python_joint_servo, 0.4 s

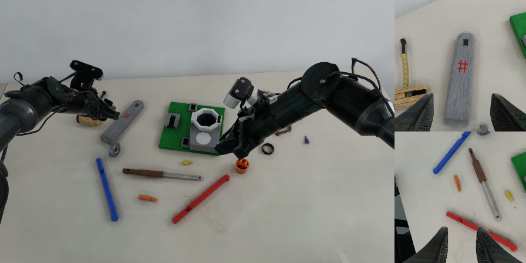R joints 22 94 -74 42 65 -50, 284 -44 244, 1 67 -74, 84 -41 -36, 28. L joints 7 108 -74 -24 31 45, 473 261 160, 56 -18 -81, -44 -89 -10, 54. Camera -2 27 714, 56 -3 -83, -5 -100 0
right.servo_j([0.386, 1.639, -1.297, 0.737, 1.143, -0.866])
right.gripper.move(0.028)
left.servo_j([0.116, 1.880, -1.298, -0.418, 0.542, 0.789])
left.gripper.move(0.054)

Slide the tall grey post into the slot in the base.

right.servo_j([0.393, 1.624, -1.289, 0.746, 1.129, -0.857])
right.gripper.move(0.029)
left.servo_j([0.136, 2.124, -1.490, -0.468, 0.638, 0.884])
left.gripper.move(0.053)
